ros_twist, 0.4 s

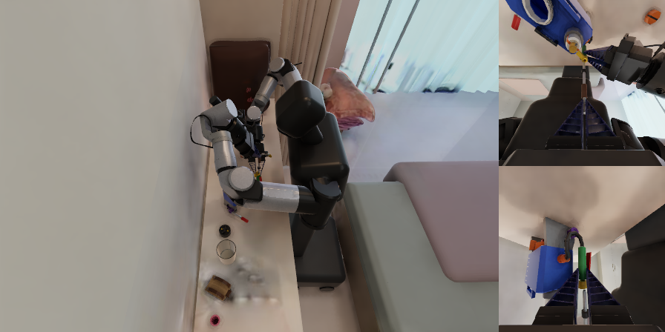R 200 -64 110, -8 80 -60, -100 -9 1, 16. L 201 -51 268, -49 -5 -87, 8 -100 1, 7. Camera 231 654 1118, 1 -61 -79, -100 -1 0

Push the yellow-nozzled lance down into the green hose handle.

right_twist: {linear: {x: 0.000, y: 0.000, z: 0.000}, angular: {x: 0.00, y: 0.00, z: 0.00}}
right_gripper: {position: 0.000}
left_twist: {linear: {x: 0.000, y: -0.002, z: -0.003}, angular: {x: 0.01, y: -0.01, z: -0.01}}
left_gripper: {position: 0.000}
